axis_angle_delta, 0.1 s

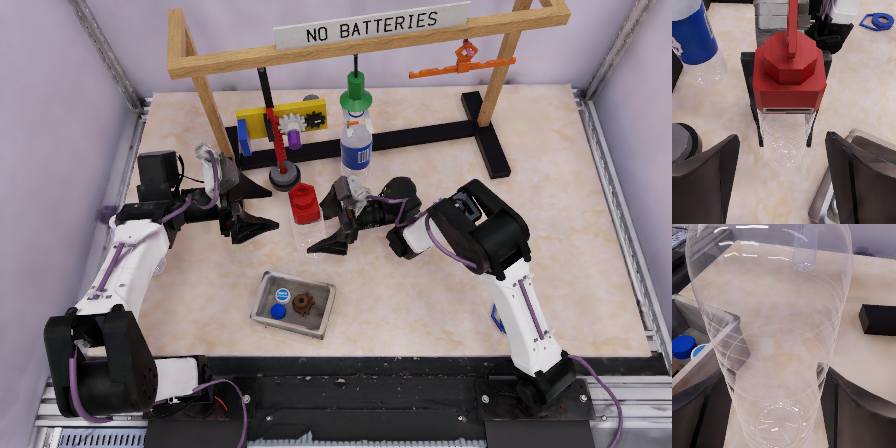R 308 105 89, -24 97 7, 97 23 4, 59. L 293 167 217, 23 -96 -17, -97 -24 0, 63. Camera -157 16 960, 49 4 -87, 1 -100 -4

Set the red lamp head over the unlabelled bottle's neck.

right position: -0.1 0.0 -1.8; rotation: -0.47 0.86 0.22 2.2; gripper: 1.8
left position: 0.0 0.0 0.0; rotation: -0.71 -0.07 -0.70 0.1; gripper: 6.3
